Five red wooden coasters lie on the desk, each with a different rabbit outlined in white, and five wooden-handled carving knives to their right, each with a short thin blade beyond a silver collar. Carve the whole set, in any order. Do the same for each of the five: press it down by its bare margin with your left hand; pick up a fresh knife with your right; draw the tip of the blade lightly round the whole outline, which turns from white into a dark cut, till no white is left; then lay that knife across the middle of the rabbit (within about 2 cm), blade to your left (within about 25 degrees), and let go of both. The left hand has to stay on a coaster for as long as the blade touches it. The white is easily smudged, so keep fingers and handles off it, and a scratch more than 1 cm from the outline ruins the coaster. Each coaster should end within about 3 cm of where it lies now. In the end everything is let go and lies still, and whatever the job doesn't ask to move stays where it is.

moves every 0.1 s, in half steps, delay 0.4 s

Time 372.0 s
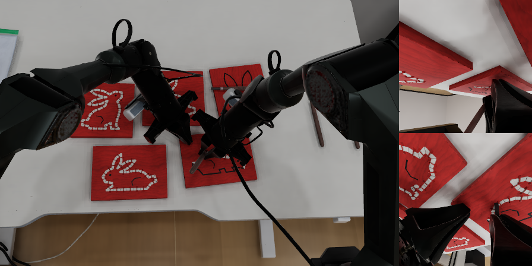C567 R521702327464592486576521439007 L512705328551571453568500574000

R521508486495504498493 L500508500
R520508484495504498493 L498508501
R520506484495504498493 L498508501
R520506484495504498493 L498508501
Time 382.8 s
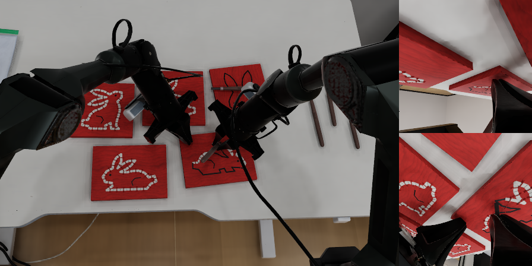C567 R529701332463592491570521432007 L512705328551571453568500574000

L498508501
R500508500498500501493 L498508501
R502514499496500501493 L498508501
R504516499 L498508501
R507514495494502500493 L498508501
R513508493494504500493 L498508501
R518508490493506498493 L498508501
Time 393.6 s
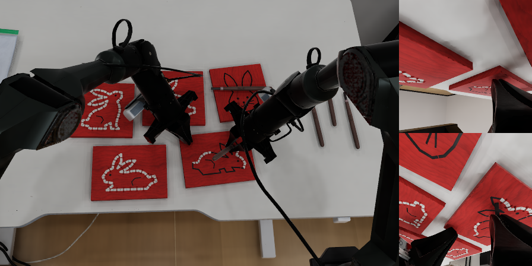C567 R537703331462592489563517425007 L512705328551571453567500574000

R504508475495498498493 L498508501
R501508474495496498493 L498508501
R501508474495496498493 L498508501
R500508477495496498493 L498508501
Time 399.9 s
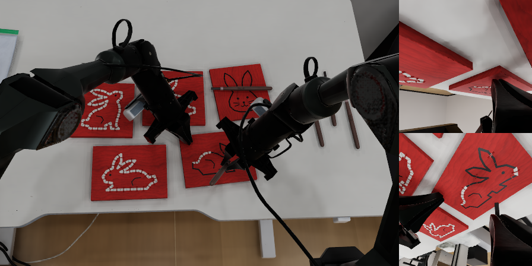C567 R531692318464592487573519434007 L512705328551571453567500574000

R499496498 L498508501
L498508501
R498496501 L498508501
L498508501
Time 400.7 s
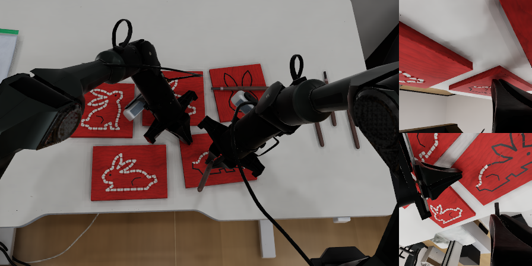C567 R523686317462592489579526444007 L512705328551571453567500574000

L498508501
L498508501
R487518505498498501493 L498508501
R475534509497496499493 L498508501
R465550510495494498493 L498508501
R463558509492492496493 L498508501
R477542506495494498493 L498508501
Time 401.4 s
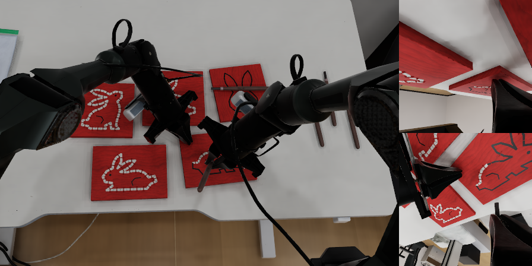C567 R523685317462592489579526444007 L512705328551571453567500574000

R480538503495496498493 L498508501
R481538500495494498493 L498508501
R479540501495494498493 L498508501
R487530498495496498493 L498508501
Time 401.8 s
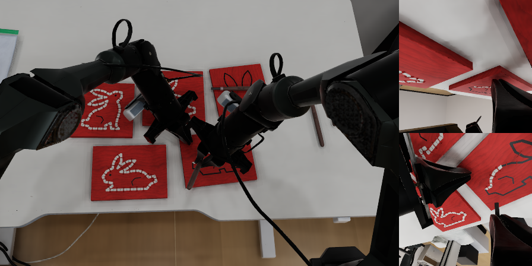C567 R517692319463592486581524446007 L512705328551571453567500574000

R494528496 L498508501
R498526494 L498508501
R500524494 L498508501
R501520496 L498508501
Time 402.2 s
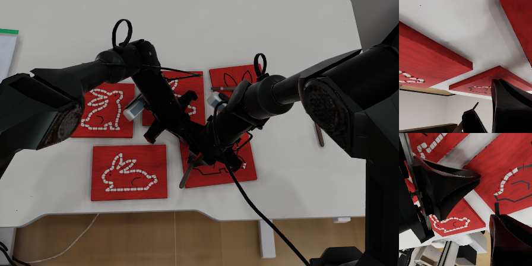C567 R514697320464592484582523448007 L512705328551571453567500574000

R499518498 L498508501
R500520500 L498508501
R501524502499500498493 L498508501
R503524501 L498508501
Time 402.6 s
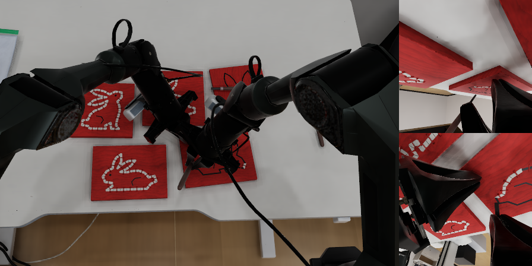C567 R514699320465592482583522448007 L512705328551571453567500574000

R503520503 L498508501
R503518503 L498508501
R501516504 L498508501
R501514504 L498508501
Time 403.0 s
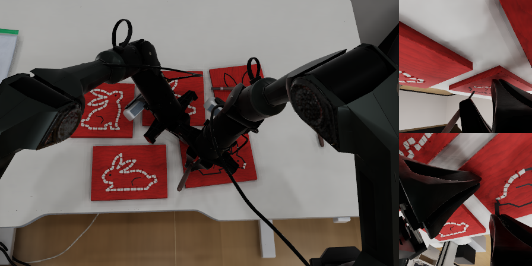C567 R513701319465592481583521448007 L512705328551571453567500574000

R503512503 L498508501
R503510503 L498508501
R503510503 L498508501
R503508501 L498508501
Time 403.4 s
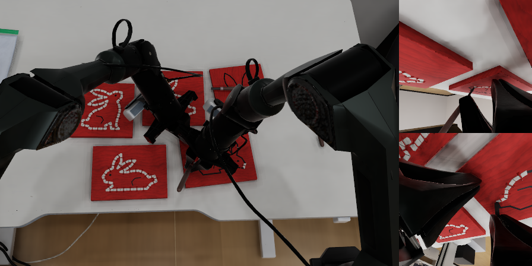C567 R513702319465591480583521448007 L512705328551571453567500574000

R503508501 L498508501
R503506501 L498508501
R502506499 L498508501
R502506499 L498508501
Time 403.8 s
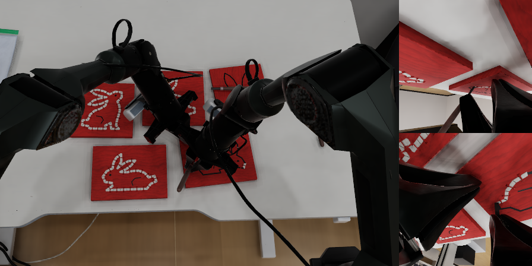C567 R513703319465592481583521448007 L512705328551571453567500574000

R501506497 L498508501
R502504499 L498508501
R502506499 L498508501
R502506499 L498508501
R502504499 L498508501
R502504499 L498508501
R502506499 L498508501
R506506498497502497493 L498508501
R508508499 L498508501
R515506499497504497493 L498508501
R521506499497506497493 L498508501
R523506500497506497493 L498508501
R528506501496508495493 L498508501
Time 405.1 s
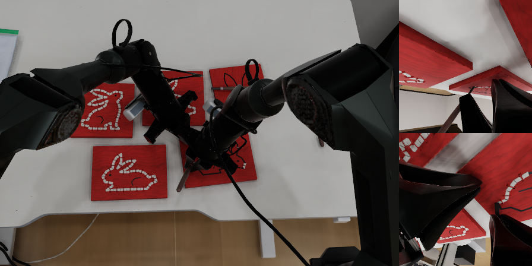C567 R513703319465591481583521448007 L512705328551571453567500574000

R525506500496506495493 L498508501
R523506498496506495493 L498508501
R520506495 L498508501
R520506495499502496493 L498508501
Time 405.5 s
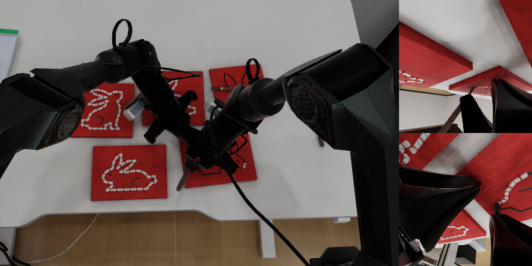C567 R514703320464591480582521447007 L512705328551571453567500574000

R516492497 L498508501
R514480497502500499493 L498508501
R510484499 L498508501
R506488500 L498508501
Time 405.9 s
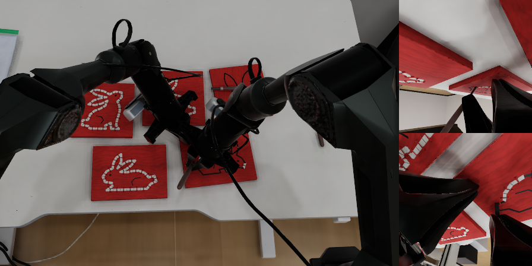C567 R514703320464591480581520446007 L512705328551571453567500574000

R499496503 L498508501
R499502503500500500493 L498508501
R500504506 L498508501
R503506508 L498508501
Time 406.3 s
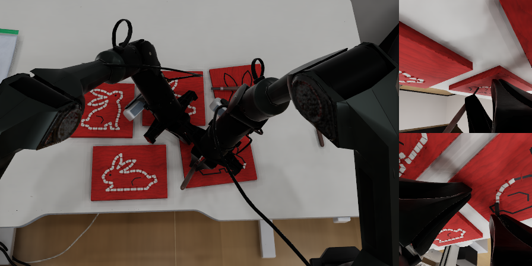C567 R516703320466592481581519445007 L512705328551571453567500574000

R505506515500504500493 L498508501
R507504521502506499493 L498508501
R509504525504508499493 L498508501
R509504526504508499493 L498508501
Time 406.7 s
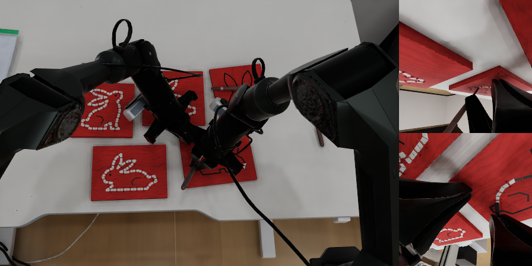C567 R516703320465592481582520445007 L512705328551571453567500574000

R513504530506508498493 L498508501
R515506531508508497493 L498508501
R517506530508508497493 L498508501
R519506529508508497493 L498508501
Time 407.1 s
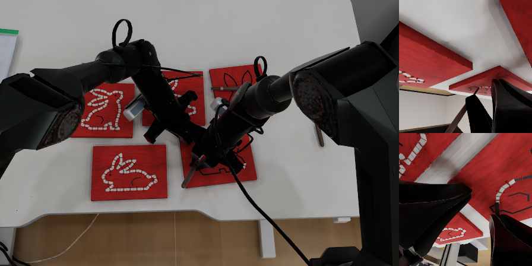C567 R516703320464591479581519444007 L512705328551571453567500574000

R521506529508508497493 L498508501
R521506529507508495493 L498508501
R521506529507508495493 L498508501
R520506527507508495493 L498508501
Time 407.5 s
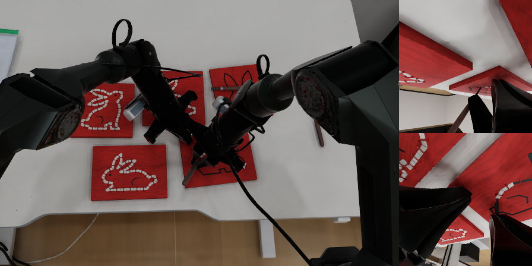C567 R517703322463591479580519443007 L512705328551571453567500574000

R523506524505508496493 L498508501
R524506519504508494493 L498508501
R526506519504508494493 L498508501
R528506518504508494493 L498508501
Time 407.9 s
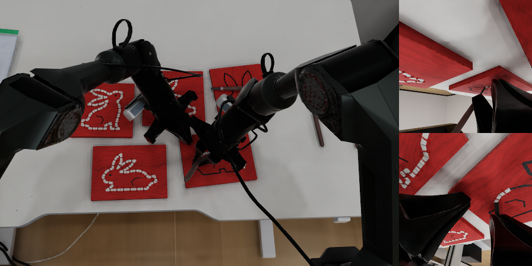C567 R518703323462590480578520441007 L512705328551571453567500574000

R530506519504508494493 L498508501
R531508517504508494493 L498508501
R529506515504508494493 L498508501
R526506514504506494493 L498508501
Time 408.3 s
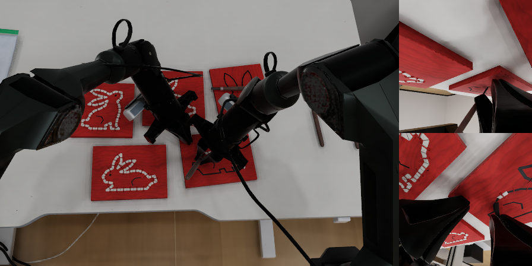C567 R519703324462590481577520439007 L512705328551571453567500574000

R523506511504506494493 L498508501
R520506510504504494493 L498508501
R518486509507504495493 L498508501
R515468507510502499493 L498508501
